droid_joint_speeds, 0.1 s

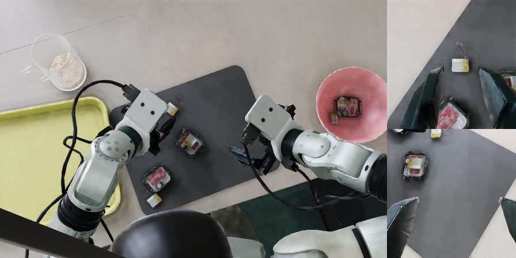R joints -24 -99 50 -38 76 12 -2, 221 -144 62, 49 50 -72, 65 -75 -8, 80. L joints -34 16 -26 -25 -13 79 -20, 287 -13 36, 45 -58 -68, -79 -62 1, 36. Camera 78 -18 946, 18 -4 -98, -23 -97 0

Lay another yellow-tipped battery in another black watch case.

[0.26, -0.45, 0.21, 0.91, -0.21, -0.95, 1.07, 0.01, 0.00, 0.03, 0.01, 0.01, 0.00, -0.02, -0.01, 0.59]
